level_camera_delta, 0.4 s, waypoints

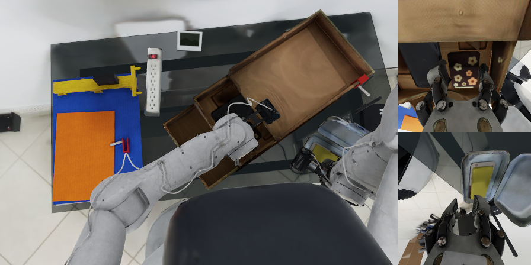R 394 969 75, 9 98 15, 53 -18 83, 35. L 155 980 196, 28 94 21, 57 1 -82, 69. Camera 1056, 0 98 20, 100 0 0

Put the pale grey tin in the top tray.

R500500500500500500501 L500498499501500500515
